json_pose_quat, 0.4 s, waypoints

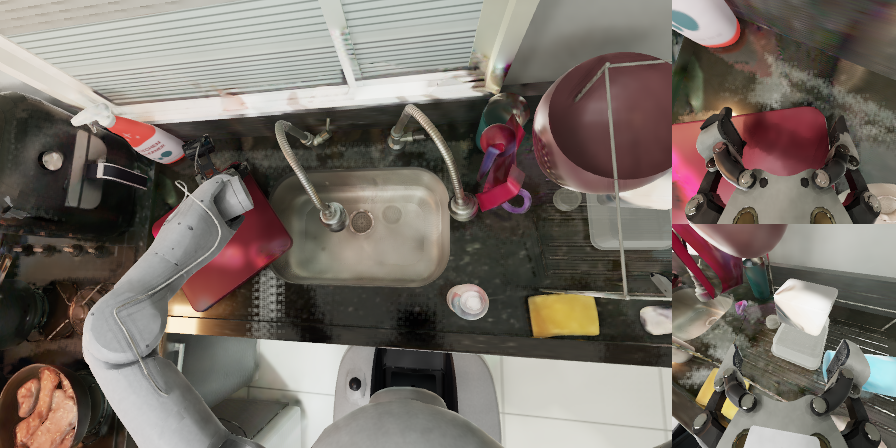R 359 -448 176, 89 37 -27, 37 -93 -3, 121. L 589 493 26, 50 46 -74, 47 -86 -21, 118. Camera 313 -9 879, 15 22 -96, 2 -98 -22
{"right": {"position": [0.359, -0.448, 0.176], "rotation": [0.126, -0.784, -0.143, -0.591], "gripper": 0.121}, "left": {"position": [0.589, 0.493, 0.026], "rotation": [0.183, -0.911, -0.197, -0.313], "gripper": 0.118}}

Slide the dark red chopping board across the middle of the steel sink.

{"left": {"position": [0.589, 0.495, 0.026], "rotation": [0.183, -0.913, -0.194, -0.309]}}
